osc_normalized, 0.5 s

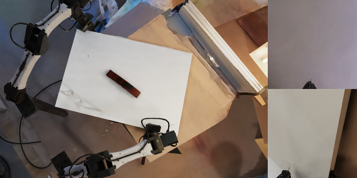R 459 -280 31, 18 41 -90, -67 -61 -41, 32. L 517 328 -15, 21 -50 -84, 95 31 5, 0. Camera 368 -275 1406, 10 14 -98, 82 -57 0

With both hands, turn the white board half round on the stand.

[0.120, 0.009, -0.013, -0.089, -0.090, 0.124, 0.31, -0.286, -0.066, 0.062, -0.097, 0.109, -0.104, 1.00]
